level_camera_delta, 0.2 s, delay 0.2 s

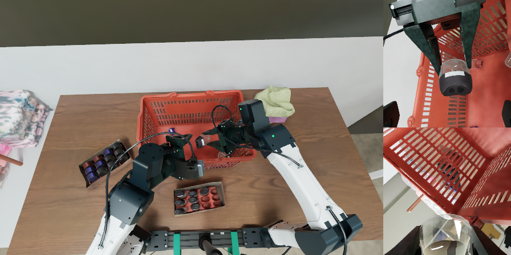R 60 611 276, -78 60 18, 29 61 -74, 40. L -1 567 219, 64 43 64, 14 75 -64, 87. Camera 916, 0 89 46, 100 0 0

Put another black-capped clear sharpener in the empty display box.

R501498498500500500495 L507514509491496491501
